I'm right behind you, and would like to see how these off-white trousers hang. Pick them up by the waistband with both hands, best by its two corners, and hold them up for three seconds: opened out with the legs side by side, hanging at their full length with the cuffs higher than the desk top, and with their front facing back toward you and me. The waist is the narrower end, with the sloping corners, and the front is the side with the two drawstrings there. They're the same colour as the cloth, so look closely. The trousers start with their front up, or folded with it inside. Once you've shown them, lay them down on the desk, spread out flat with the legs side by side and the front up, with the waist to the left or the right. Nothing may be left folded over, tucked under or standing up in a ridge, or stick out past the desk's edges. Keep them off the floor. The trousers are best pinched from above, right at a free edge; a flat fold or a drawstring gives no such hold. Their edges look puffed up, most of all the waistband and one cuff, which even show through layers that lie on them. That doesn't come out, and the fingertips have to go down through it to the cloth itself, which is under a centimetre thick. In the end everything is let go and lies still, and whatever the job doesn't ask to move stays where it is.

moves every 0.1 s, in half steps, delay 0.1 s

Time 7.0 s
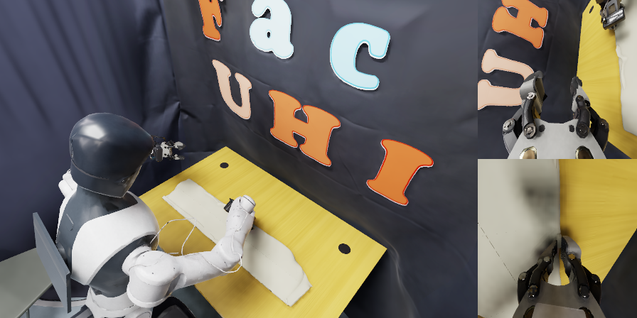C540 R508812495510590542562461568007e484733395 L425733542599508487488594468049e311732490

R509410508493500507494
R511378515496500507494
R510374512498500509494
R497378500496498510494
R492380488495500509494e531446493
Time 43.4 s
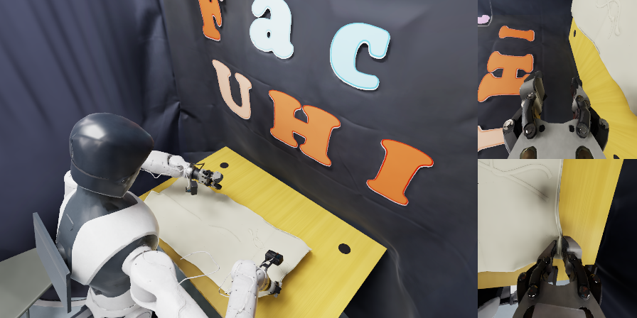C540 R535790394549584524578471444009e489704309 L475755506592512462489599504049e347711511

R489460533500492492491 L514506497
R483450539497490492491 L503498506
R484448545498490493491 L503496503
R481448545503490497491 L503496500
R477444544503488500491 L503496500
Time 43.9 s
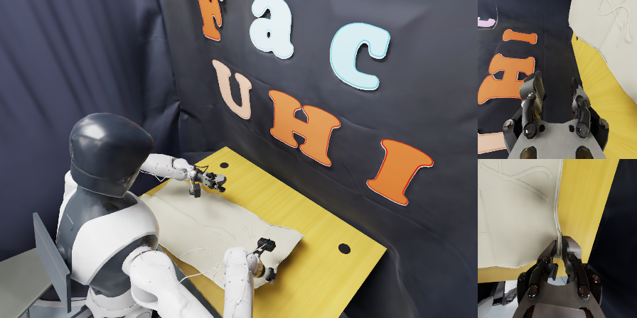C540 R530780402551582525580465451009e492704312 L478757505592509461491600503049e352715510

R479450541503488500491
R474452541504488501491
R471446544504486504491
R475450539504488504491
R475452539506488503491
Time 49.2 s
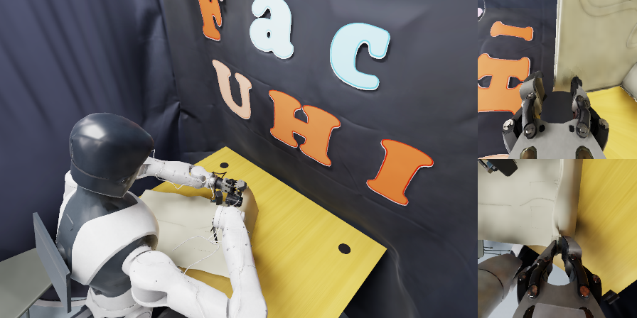C540 R489757442500586551598510482009e503706333 L504759498594509467491600502049e374720503

L514500497
L513500498
L508500500
hold
hold
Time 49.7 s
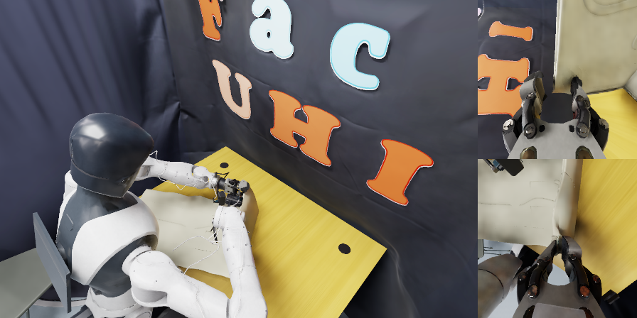C540 R489757442500586551598510482009e503706333 L507759497594509467491600502049e377721502

hold
hold
L500500500500500500460
L500500500500500500460
L500500500501500499464
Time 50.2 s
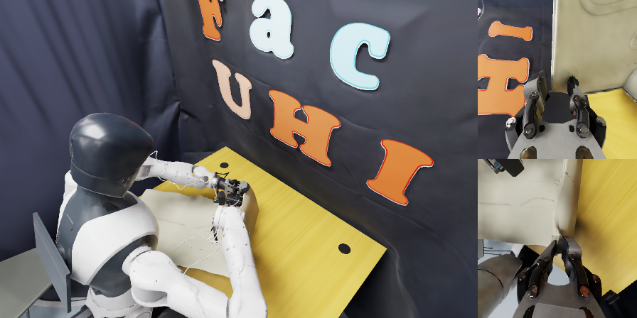C540 R489757442501586551598510482009e503706333 L507759497594509467491600502027e377721502

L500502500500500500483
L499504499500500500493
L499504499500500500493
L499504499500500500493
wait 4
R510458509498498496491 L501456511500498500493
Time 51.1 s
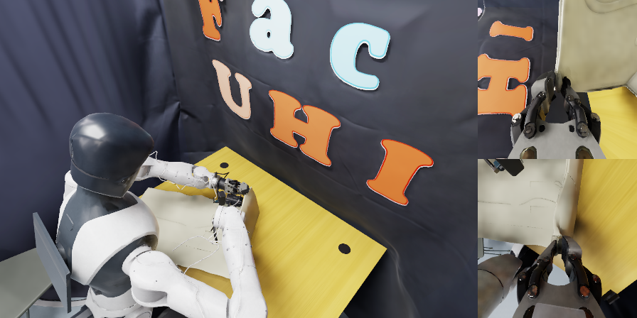C540 R489757442501586551598510481009e503706334 L507759497594508468492600502009e376720502

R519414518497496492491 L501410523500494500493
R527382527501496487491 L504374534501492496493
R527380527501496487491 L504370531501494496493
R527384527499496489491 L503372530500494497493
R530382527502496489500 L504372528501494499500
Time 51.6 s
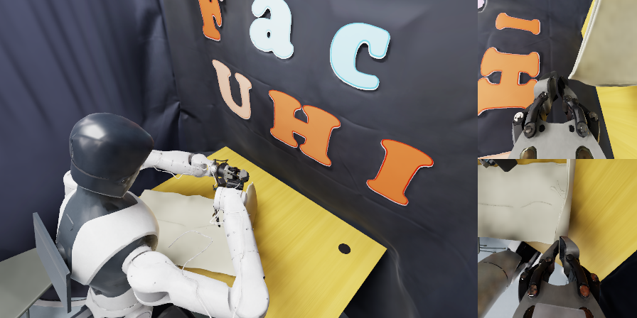C540 R493736446505588548599503485000e505699341 L507738503596509472491600502000e371711507

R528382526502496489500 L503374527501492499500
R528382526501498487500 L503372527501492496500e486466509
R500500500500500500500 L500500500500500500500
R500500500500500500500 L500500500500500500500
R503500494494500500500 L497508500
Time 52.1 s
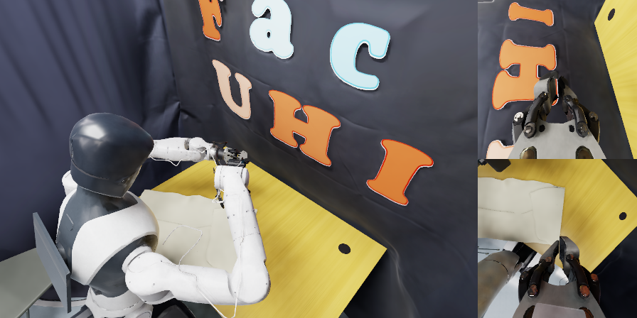C540 R497718450509587548599496488000e506691349 L508720507597510476490600502000e368704510

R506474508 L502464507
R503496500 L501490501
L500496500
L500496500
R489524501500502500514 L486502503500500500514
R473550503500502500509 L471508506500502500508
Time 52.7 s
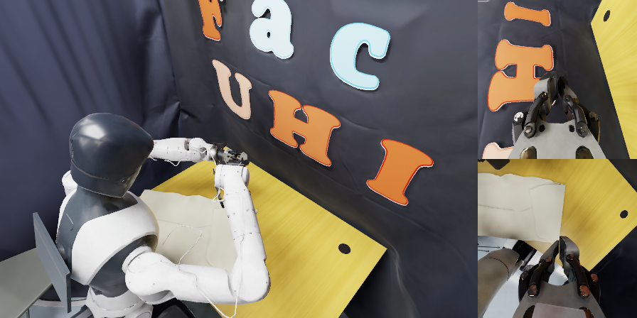C540 R497717450510587548599496488001e506691349 L507719507597510476490599502001e368704510

R462570500499502501506 L462514509499502499505
R476548500e498494490 L475514504
R477548498499502501506e498488490 L476514503
R476552500500504500506 L469514501500504500505
R463566499 L462518506500504500505
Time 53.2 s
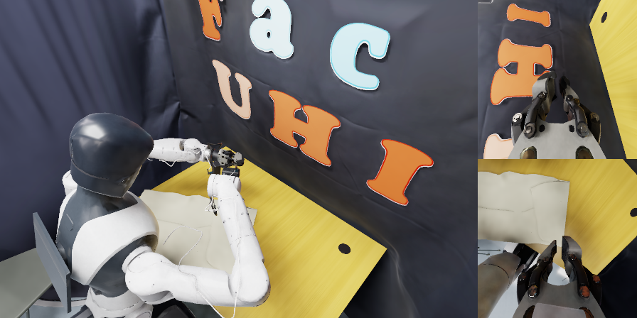C540 R490729451510587548599496486011e506692348 L500721509596509475491600501006e361705511

R474546498 L476514505
R473548500499500501508 L476514503501502501506
R470556503501504501508 L469514501500502500506
R460572499499502501505e501514511 L462518506
R472546498e500504508 L475514501
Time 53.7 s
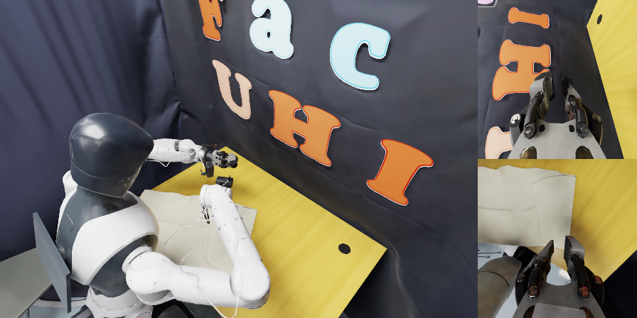C540 R483743452511587549599497484020e506696349 L493724510596509474491600502015e355705512

R473546497499500501507 L475512501500502500506
R469554501501502501507 L468514503500504500506
R459572498497502503505 L462520509
R472546498 L478514504
R473546500499500501508 L477512501500502500506
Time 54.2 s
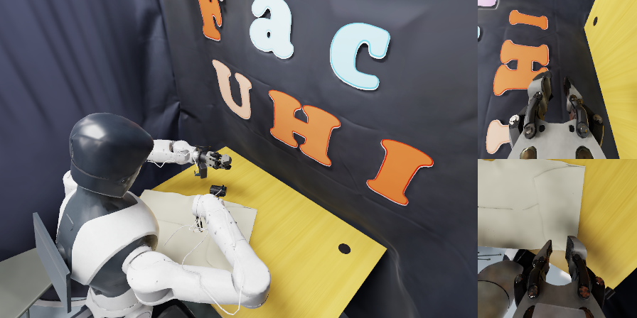C540 R476755452511587548598498482027e507700353 L485727511596509473491600502021e348706512

R470556503500502500508 L469514501501504499506
R457572496497502503505 L461520507
R470546497 L475514504
R473546497499500501507e495540514 L476512503499502501506
R470556503500502500507e494550519 L469514501500504500506
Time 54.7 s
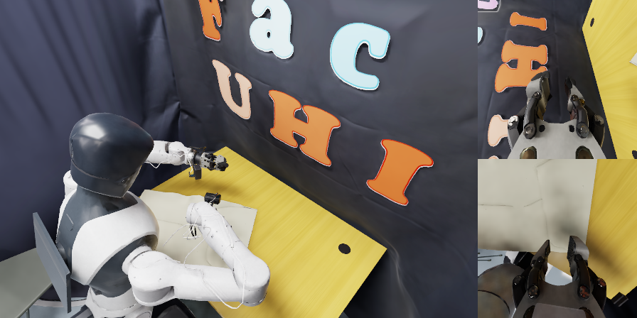C540 R469767453511587549598498481036e506706357 L479730512595509471491600502028e343706512

R456572498499502504505 L462518506
R472546498 L475514504
R473546497499502501508 L476512503500502500506e480510495
R470556503500504500508 L469514501500504500505e476512494
R459572498497502503505 L464516507
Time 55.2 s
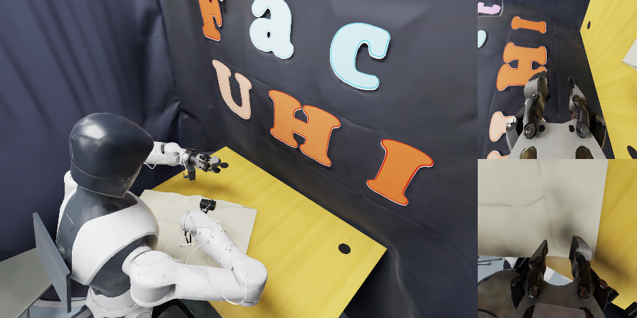C540 R462779454512586550598499479046e504716361 L471733513595509469492600503035e338707511

R473548497e483554504 L476510505
R474548496497502503505 L475510504500502500506
R470556503500502500505 L468512503499502499506
R462568498 L465516506
R470548494 L476512503500502500500
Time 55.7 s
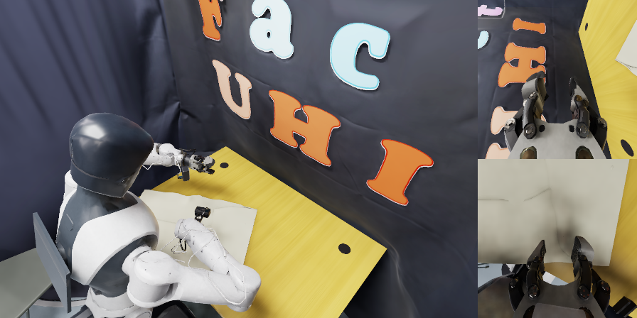C540 R455792454512586550598498478053e499730364 L464736515594508468492600502042e333707510

R479540497 L480510501500502500506
R485536502 L480510504500502500506
R484536499e476538491 L480512504
R489530498e475538486 L486508503
R487524496 L487506502
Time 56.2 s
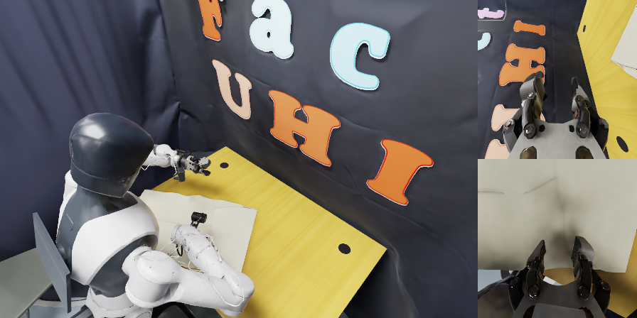C540 R451802454512586549598498478053e493740363 L459738515594508466492600502048e330707509

R490520499 L489506501
R492516500 L492506500
R493516499e480528487 L492504500
R493516499e475532483 L492504500
R490518496 L492504500
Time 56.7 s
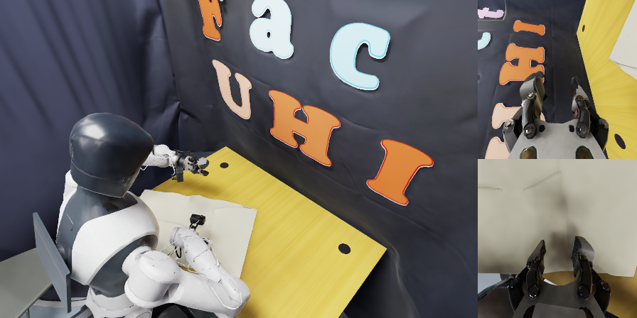C540 R449806455512586549598498478053e490745362 L457739516594508467492600502048e328707509

R493512499 L493504499
R497506500 L496502499
Re491512492
Re491510492
hold
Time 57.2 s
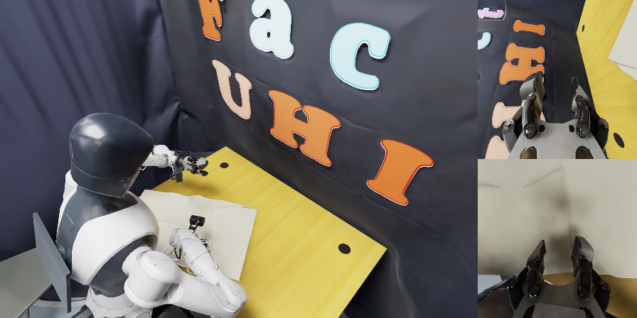C540 R448807455512586549598499478053e487748361 L456739516594508467492600502048e328707509

hold
hold
hold
R501504499
R501510499
R501514499e481520482
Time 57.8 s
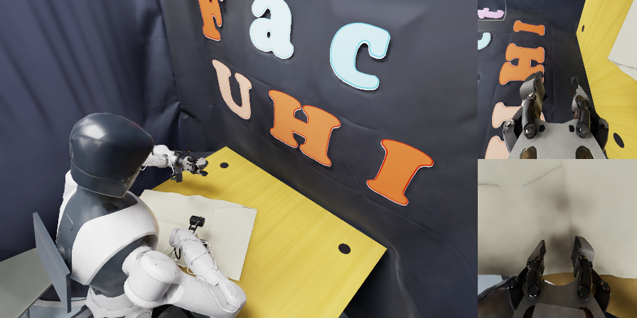C540 R448808454512587549598499478053e486749360 L456740516594508466492600502048e328707509

R501514499e476526478
R498516496
R497516497
R500514500
R500514500e477520484
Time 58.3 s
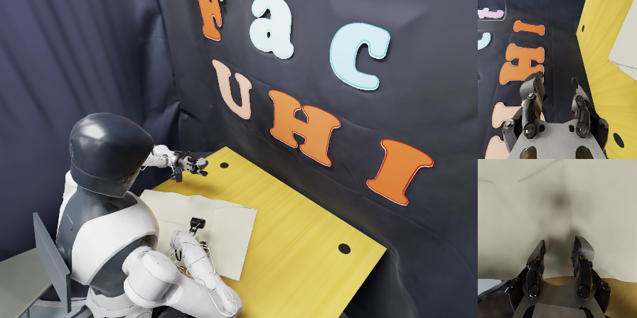C540 R449811454512587549598499478053e483752357 L456740516594508466492600502048e328707509

R500514500e472524480
R496516496
R500500500500500500500
R500500500
R500498500
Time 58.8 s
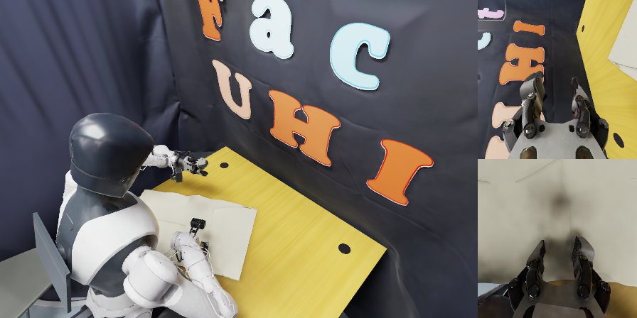C540 R449813455512586550597499478054e479755355 L456740516594508466492600502048e328707509

hold
R499500499500500500460
R499500499500500500460
R499502499499500501460
R497502497499500501476
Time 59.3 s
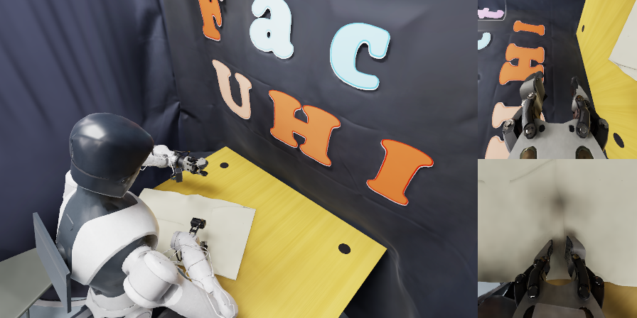C540 R448812455512586550598499478011e479755355 L456740516594508466492600502048e328707509

R503504497500500500490
R503502497500500500491
R503502497500500500491
R501502499500500500491
hold
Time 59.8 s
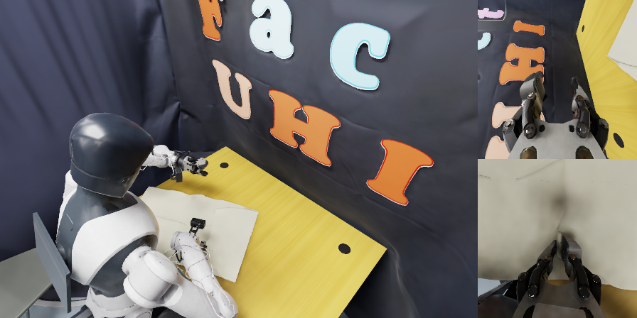C540 R449812455512586550598499478009e479755355 L456740516594508466492600502048e328707509

hold
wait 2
R508480500
R514458499
R524432506
R529418510e513488501
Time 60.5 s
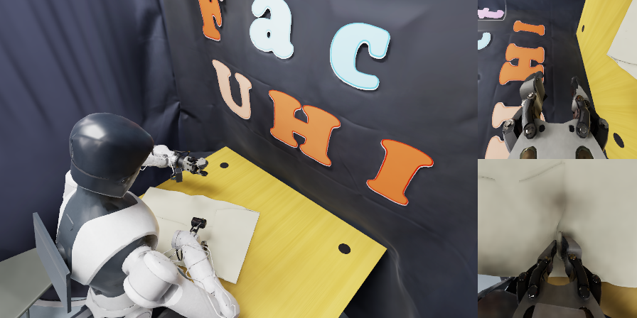C540 R450808454511587548598499478009e481754355 L456740516594508466492600502048e328707509

R539408508e517484499
R543402506
R555402504
R567402504
R576408499
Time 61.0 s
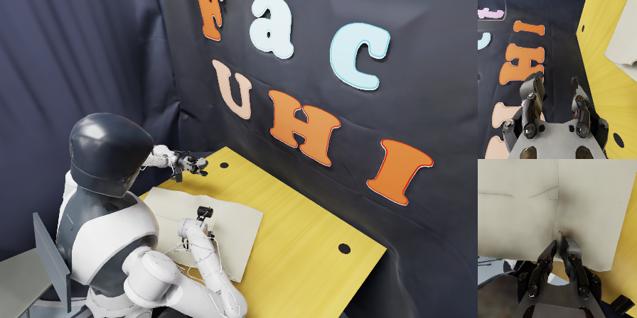C540 R460788453511587548598500478009e488747354 L456740516594508466492600502048e328707509

R581412498
R586422495e543438480
R593428493e541434473
R590440493503502494492
R579452496
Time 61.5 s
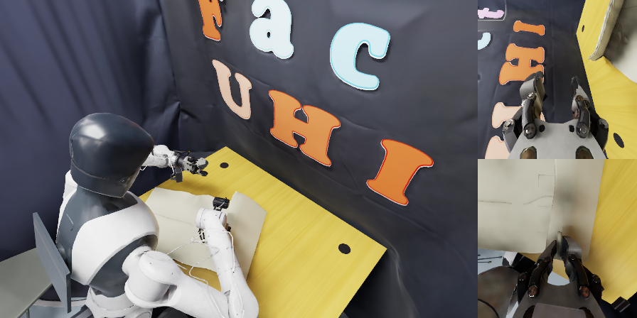C540 R480770451511587549598500479009e497735348 L456740516594508466492600502048e328707509

R565460494
R569466493e519454474
R573472491e517450472
R576476491
R572482490
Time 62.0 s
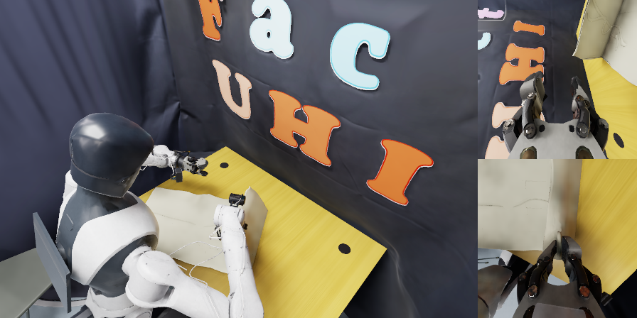C540 R497763448511586549598499478009e500726342 L456740516594508466492600502048e328707509

R573482491
R573482491
R572488490e506474484
R573496488e505474483
R573500485
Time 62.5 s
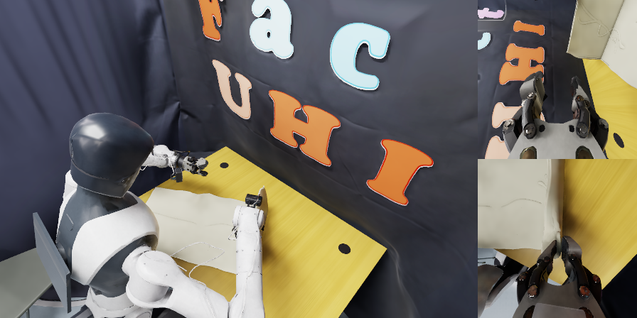C540 R515761445512586549598499478009e501721338 L456740516594508466492600502048e328707509

R569506484
R569510484
R567512486
R562522486
R560528487
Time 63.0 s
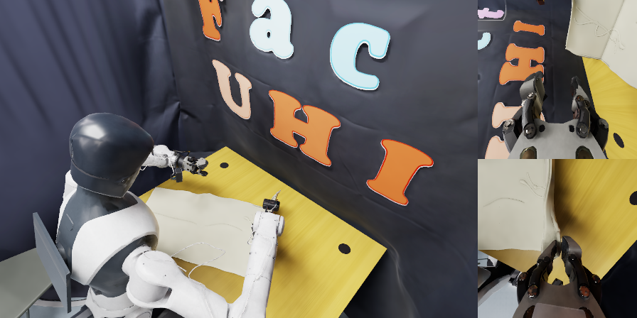C540 R532763440512586549598499478009e501719336 L456740516594508466492600502048e328707509

R557532487
R553540486
R552546488
R549546488
R543550491
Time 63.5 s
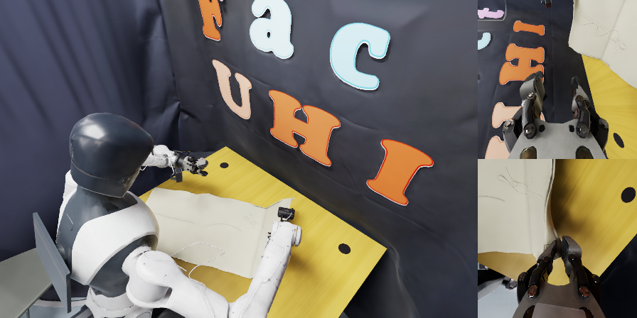C540 R548772436513586550597499477009e501721337 L456740516594508466492600502048e328707509

R542556492
R536556493
R532560494
R531566493
R528568493
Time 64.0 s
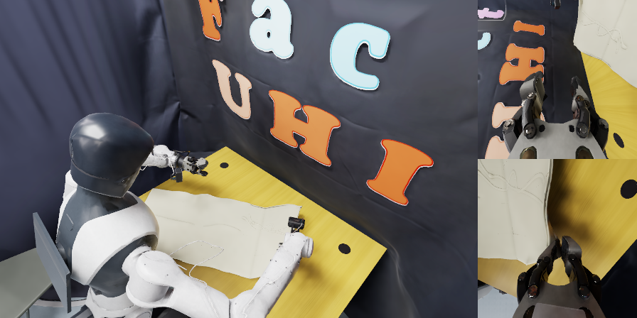C540 R559785434513585551597499477009e501724342 L456740516594508466492600502048e328707509

R520572493
R514574497
R508568497
R504558498
R501548499
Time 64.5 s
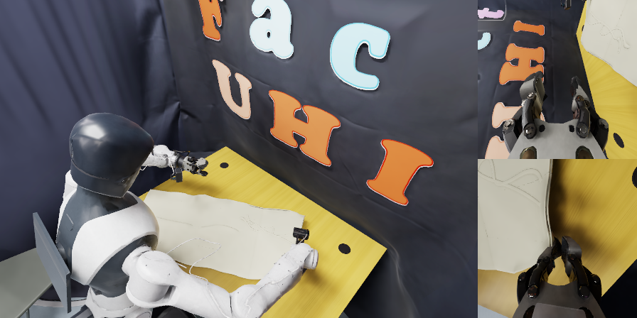C540 R565800432513585550597499477008e500728349 L456740516594508466492600502048e328707509

R500542500
R499534501
R497522503
R497518503
R497518503
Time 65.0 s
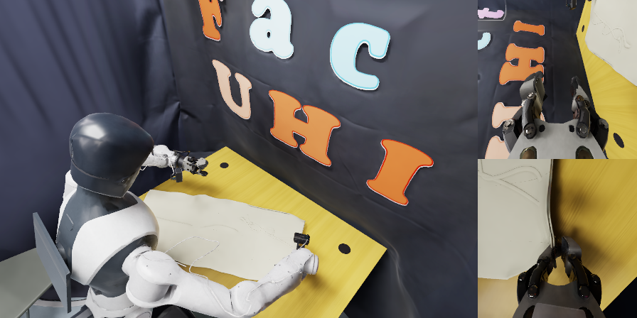C540 R566808431513586550597499477008e499730353 L456740516594508466492600502048e328707509

R497518503
R497518503
R497516503
R497516503
R499512504
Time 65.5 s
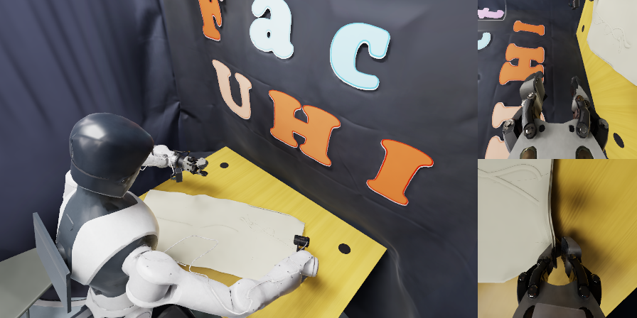C540 R567812431513586550597499477008e499731355 L456740516594508466492600502048e328707509

R496506504
R496500504
R496500504
R497502503
R497502503
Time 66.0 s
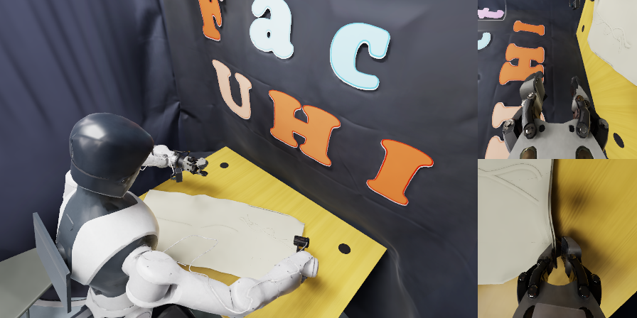C540 R567813431513586550597499477008e499732356 L456740516594508466492600502048e328707509

R497500503
hold
hold
hold
hold
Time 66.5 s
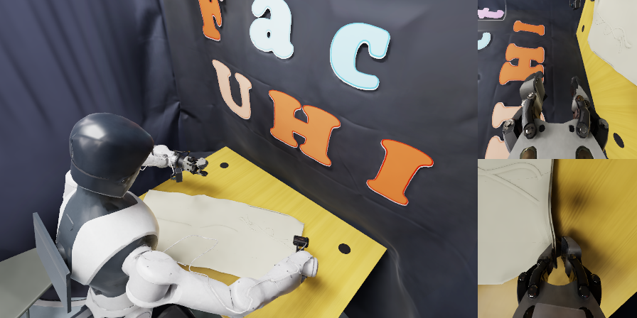C540 R566813431513586550597499478008e499732356 L456740516594508466492600502048e328707509

hold
hold
hold
hold
hold
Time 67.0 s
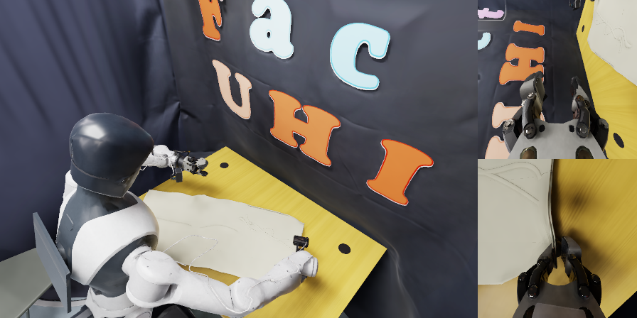C540 R566813431513586550597499478008e499732356 L456740516594508466492600502048e328707509

hold
hold
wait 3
R500498500500500500540
R500494500500500500540
R501494501501500501538
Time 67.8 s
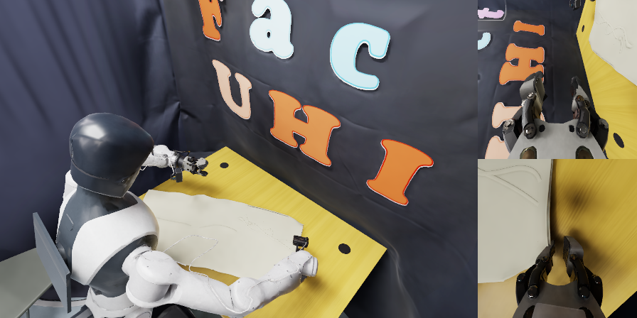C540 R566813432512586549598499478025e499732356 L456740516594508466492600502048e328707509

R503496500501502501519
R504496501500502500506
R504496501
R503496503
hold
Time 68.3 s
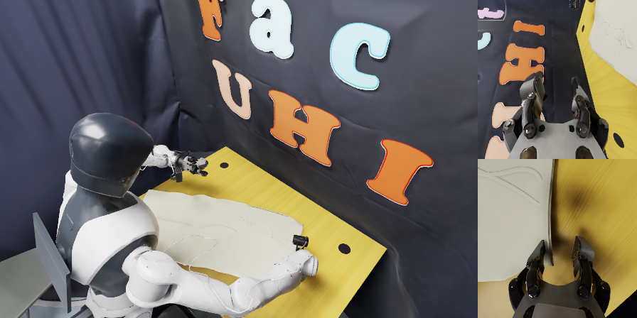C540 R566813432512586549598499478053e499731357 L456740516594508466492600502048e328707509

hold
hold
hold
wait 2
R496500499
R489500498
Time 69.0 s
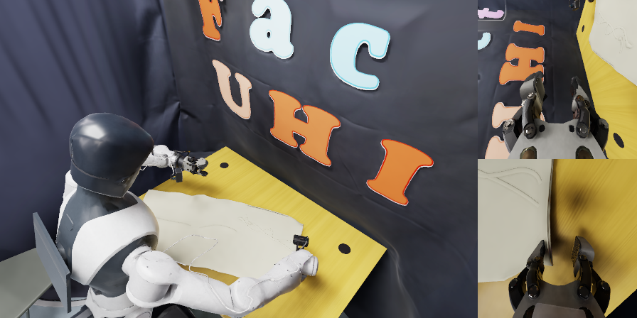C540 R566812432512586549597499478053e499731356 L456740516594508466492600502048e328707509

R487504496
R487506496
R487506496
R486506495
R486508495
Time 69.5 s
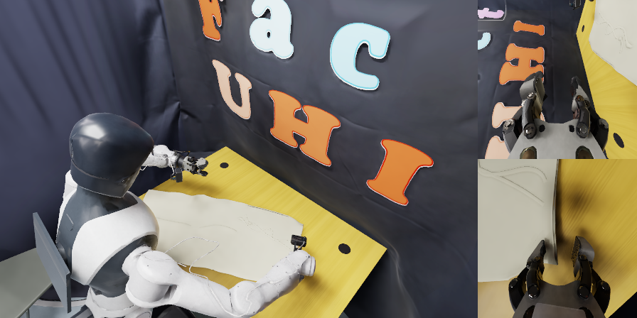C540 R564812432512586549597499478053e499732353 L456740516594508466492600502048e328707509

R487510496
R490508496
R494510497
R499514499
R499514499
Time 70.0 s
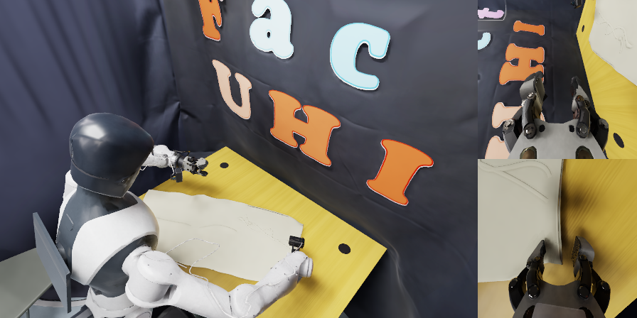C540 R562814431512586549597499478053e498732351 L456740516594508466492600502048e328707509

R496516499
R496518499
R500500500500500500500
R500500500
hold
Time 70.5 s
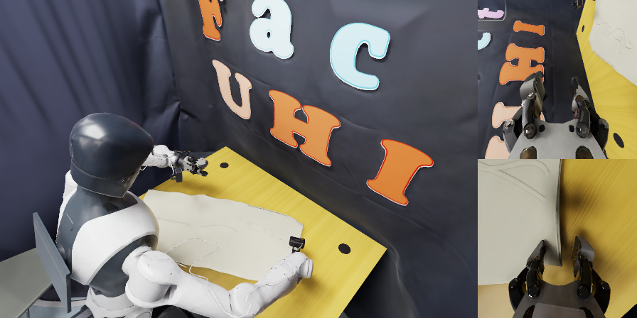C540 R562815432513586550597499477053e498733352 L456740516594508466492600502048e328707509

hold
hold
R499502499500500500460
R499502499500500500460
R500504497500500500460
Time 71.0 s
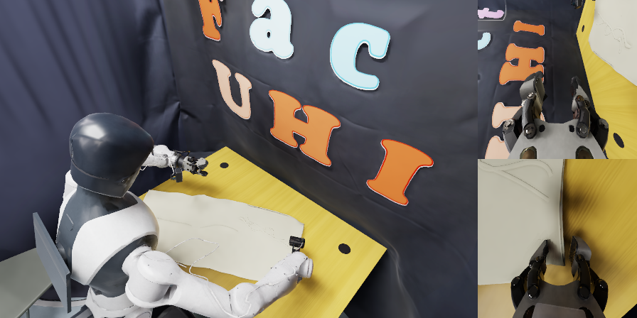C540 R562815432513585550597499477033e498733352 L456740516594508466492600502048e328707509

R497506497499500501476
R496504499499498501491
R497502500500498500492
R497502500500500500492
hold
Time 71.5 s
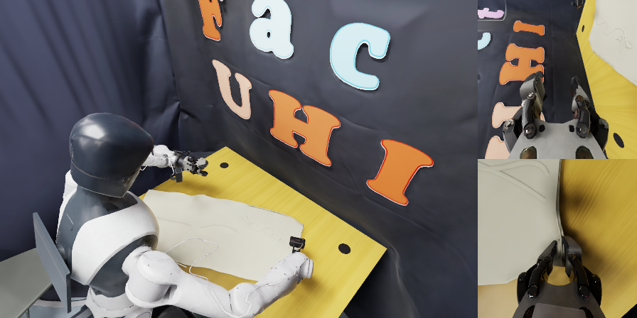C540 R562815432513586550597499477009e498733352 L456740516594508466492600502048e328707509

hold
hold
hold
R490474505497500492492 L521518489500502500500
R478448510495500485492 L543538480
R473440518498496485492 L547544472500504500500
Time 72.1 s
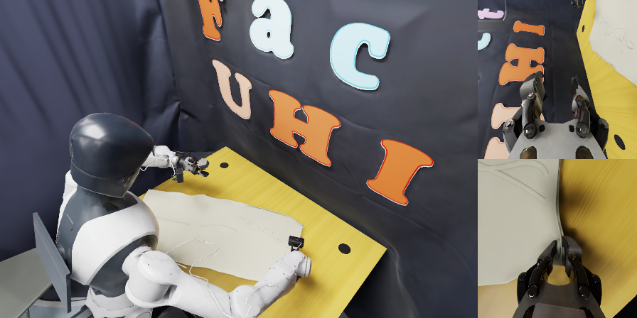C540 R561813431516586548597495476009e498732349 L459741515594508466493600502048e330708509

R474440520499496483492 L547542475
R475434518496498480492 L551542476500504500500
R477438517496498483492 L547540475
R474436520499498483492 L548538477499504501500
R477430519498498482492 L555538475
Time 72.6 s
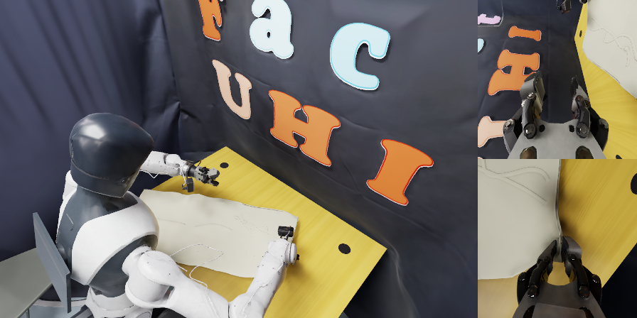C540 R554799435528585544595480478009e499728340 L471751508593507463493600502048e343715510

R477434519498498482492 L551532474500504500500
R474434520498498485492 L526520486
R470432516498498487492 L507508498
R474438517499498489492e500498497
R470440516501498493492e500500497
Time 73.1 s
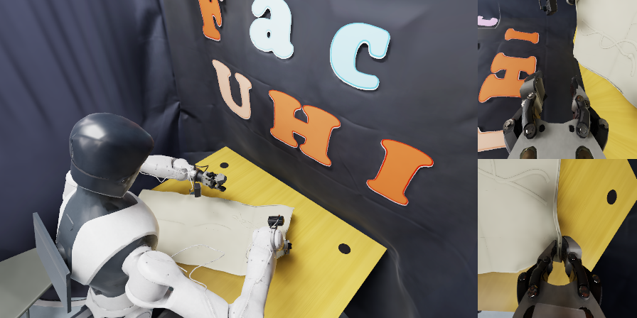C540 R547784438538583541592467480009e499725337 L479756505592507461493600502048e351718509

R460440515
R464444513
R464444513503498503492
R458440510503498506492
R462444512504498504492
